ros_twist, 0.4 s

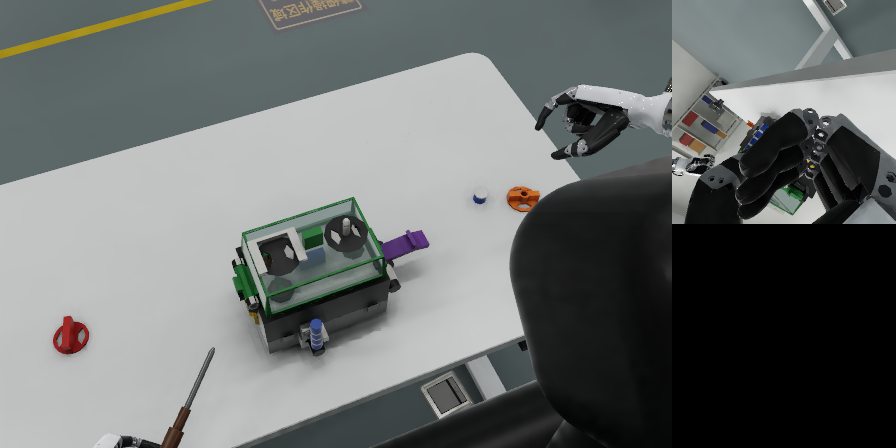R 438 -355 242, 16 95 -27, 99 -16 -1, 48, tips -68 107 188, -74 176 204, -73 119 151, -92 124 140, -112 129 130. L 285 278 75, 18 -84 -50, 67 48 -56, 19, tips 49 116 185, 52 173 195, 53 126 143, 74 131 135, 94 134 126. Camera -26 173 968, 51 -22 -83, -39 -92 0

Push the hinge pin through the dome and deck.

right_twist: {linear: {x: 0.000, y: 0.000, z: 0.000}, angular: {x: 0.00, y: 0.00, z: 0.00}}
right_gripper: {position: 0.053}
right_thumb: {thumb_x: 0.000, thumb_y: 0.000, thumb_z: 0.000}
right_index: {index_x: 0.000, index_y: 0.000, index_z: 0.000}
right_middle: {middle_x: 0.000, middle_y: 0.000, middle_z: 0.000}
right_ring: {ring_x: 0.000, ring_y: 0.000, ring_z: 0.000}
right_little: {little_x: 0.000, little_y: 0.000, little_z: 0.000}
left_twist: {linear: {x: -0.009, y: -0.063, z: 0.024}, angular: {x: -0.39, y: 0.35, z: 0.45}}
left_gripper: {position: 0.000}
left_thumb: {thumb_x: 0.000, thumb_y: 0.000, thumb_z: 0.000}
left_index: {index_x: 0.000, index_y: 0.000, index_z: 0.000}
left_middle: {middle_x: 0.000, middle_y: 0.000, middle_z: 0.000}
left_ring: {ring_x: 0.000, ring_y: 0.000, ring_z: 0.000}
left_little: {little_x: 0.000, little_y: 0.000, little_z: 0.000}
